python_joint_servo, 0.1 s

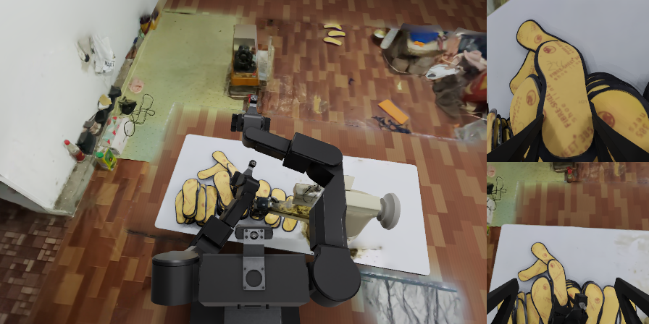R joints -86 7 82 -78 -73 -75 70, 594 -4 377, 55 0 -84, -9 -99 -6, 99. L joints 24 6 -34 78 -22 13 -85, 488 42 97, 50 28 -82, -24 -86 -45, 49. Camera -120 41 1312, 50 -2 -86, 0 -100 2
right.servo_j([-1.502, 0.115, 1.432, -1.353, -1.268, -1.310, 1.223])
right.gripper.move(0.099)
left.servo_j([0.415, 0.098, -0.601, 1.358, -0.377, 0.224, -1.483])
left.gripper.move(0.049)

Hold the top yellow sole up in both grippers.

left.servo_j([0.399, 0.082, -0.604, 1.416, -0.377, 0.227, -1.453])
left.gripper.move(0.039)
